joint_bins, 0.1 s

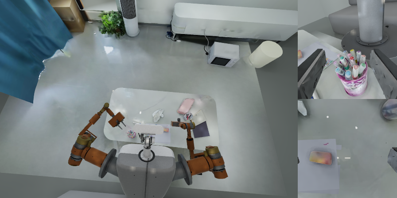R joints 142 -84 -87 -117 2 107 16, 323 -293 234, 27 0 -96, 0 -100 0, 84. L joints 26 66 -68 -65 -101 102 122, 237 276 212, -65 -72 -23, -70 69 -21, 39. Camera 77 -2 1591, 34 2 -94, 8 -100 1

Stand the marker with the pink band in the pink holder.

128 128 128 128 128 128 128 255 128 130 125 129 131 130 128 121
